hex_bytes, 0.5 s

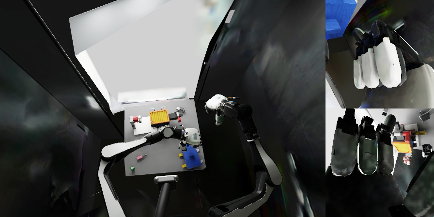R 269 995 417, -43 80 -41, 39 -25 -89, 69, tips 45 116 73, 50 24 82, 23 78 2, 36 76 -13, 48 75 -28. L 137 1104 265, 17 74 -65, 96 3 29, 38, tips 30 -107 66, 35 -47 72, 9 -85 -1, 27 -83 -16, 40 -82 -29. Camera 1189, -2 90 43, 100 2 0

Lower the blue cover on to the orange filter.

7F28068087FC7F08023A080080080080080080080080080080080080080080080080982E8528467DA7FDA46800800800800800800800800800800800800800800800
